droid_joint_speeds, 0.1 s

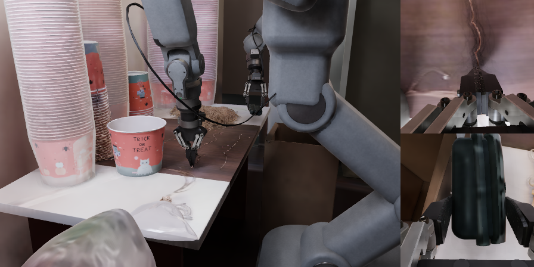R joints -63 -13 -22 87 23 44 -49, 183 -473 48, -10 50 -86, 98 20 1, 54. L joints 129 69 -49 -123 -80 17 -4, 270 127 15, -1 -14 -99, -100 0 1, 0. Camera -46 1098 428, 27 -91 -30, -96 -29 0

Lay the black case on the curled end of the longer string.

[0.03, -0.02, 0.02, 0.17, -0.01, -0.17, 0.02, 0.62, 0.00, 0.00, 0.00, 0.00, 0.00, 0.00, 0.00, 1.00]
